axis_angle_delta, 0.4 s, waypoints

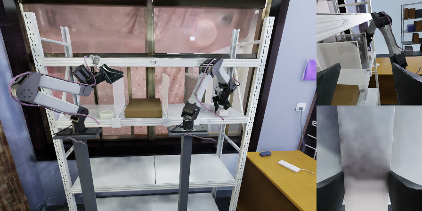R 305 -644 28, 54 0 -84, -1 -100 0, 62. L 112 77 334, 9 -89 44, -98 -15 -12, 86. Camera -778 -92 405, 96 -5 -29, -6 -100 0

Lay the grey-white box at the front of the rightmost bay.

right position: 0.7 0.1 0.1; rotation: 0.95 -0.28 -0.10 0.7; gripper: 2.1
left position: 0.0 0.0 0.0; gripper: 8.7
